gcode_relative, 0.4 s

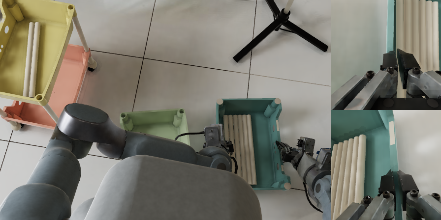R 453 -309 50, 61 40 -69, 18 -91 -37, 7. L 408 -112 88, 48 -11 -87, 19 -96 23, 5. Camera 20 1 1354, 35 6 -94, 18 -98 0

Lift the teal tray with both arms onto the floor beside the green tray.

T1 G91 G1 X0.7 Y-0.7 Z1.7 A-0.1 B0.0 C0.1 S26.0
T2 G91 G1 X-0.7 Y-0.9 Z0.8 A0.0 B0.1 C-0.6 S22.1
